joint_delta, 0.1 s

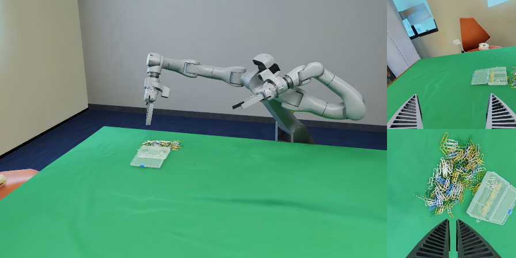R joints 46 -45 -80 -71 1 57 77, 613 -127 119, 24 35 -90, 5 93 37, 12. L joints 119 33 -156 -164 -153 60 17, 289 282 289, 93 -1 -36, -13 -94 -31, 119. Camera 1015 1689 754, -32 -88 -34, -94 34 0

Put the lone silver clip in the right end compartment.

R625568334496548365509501 L500500500500500500500499
